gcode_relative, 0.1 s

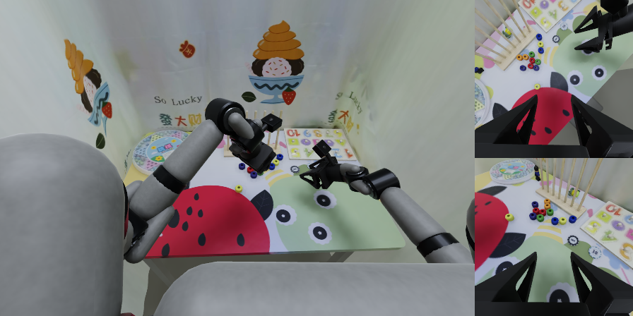R 551 -183 104, 55 57 -62, 72 -70 0, 59. L 481 2 231, 33 -33 -89, -70 -71 0, 59. Base. Camera 64 58 682, 69 1 -72, 1 -100 0

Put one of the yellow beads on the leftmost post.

T1 G91 G1 X0.0 Y0.0 Z0.0 A0.0 B0.0 C0.0 S59.8
T2 G91 G1 X0.0 Y0.0 Z0.0 A0.0 B0.0 C0.0 S59.8
M100 (base) 4.6 -0.3 0.0
